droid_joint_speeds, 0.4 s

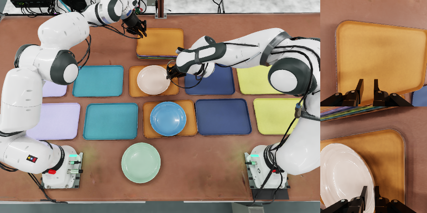R joints 24 36 20 -114 40 161 1, 470 -40 39, -1 49 -87, 1 -87 -49, 17. L joints -22 54 -4 -63 -24 124 -13, 710 116 126, 0 -43 -90, 2 -90 43, 22. Camera -102 10 1043, 36 1 -93, 0 -100 -1

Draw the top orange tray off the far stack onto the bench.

[0.01, -0.19, -0.08, -0.06, -0.14, -0.15, 0.05, 0.75, 0.00, 0.00, 0.00, 0.00, 0.00, 0.00, 0.00, 0.75]
